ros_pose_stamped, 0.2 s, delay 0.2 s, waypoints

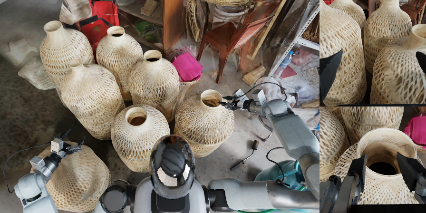R 494 -303 728, 57 57 -59, 72 -70 3, 41. L 296 461 725, 90 -34 -26, -35 -94 0, 92. Camera -103 31 1614, 53 1 -85, 1 -100 -1
right_pose: {position: {x: 0.4944, y: -0.3029, z: 0.7284}, orientation: {x: -0.819, y: -0.353, z: -0.421, w: 0.164}}
right_gripper: {position: 0.0411}
left_pose: {position: {x: 0.2957, y: 0.4610, z: 0.7254}, orientation: {x: 0.780, y: -0.141, z: 0.600, w: 0.110}}
left_gripper: {position: 0.0922}

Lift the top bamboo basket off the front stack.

right_pose: {position: {x: 0.4629, y: -0.2729, z: 0.7218}, orientation: {x: -0.820, y: -0.384, z: -0.387, w: 0.176}}
right_gripper: {position: 0.0424}
